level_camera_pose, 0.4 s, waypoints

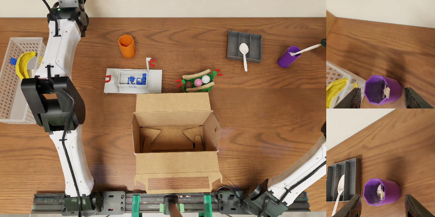R 569 622 449, -22 65 73, 85 49 -18, 42. L -350 621 541, -59 62 51, 81 44 39, 42. Camera 788, 1 94 33, 100 -1 0
R642656362478565573585549482042 L412655385441562551581544539042

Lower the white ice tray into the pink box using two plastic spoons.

R640661364478567571585549481043 L411661386443565550582545536043
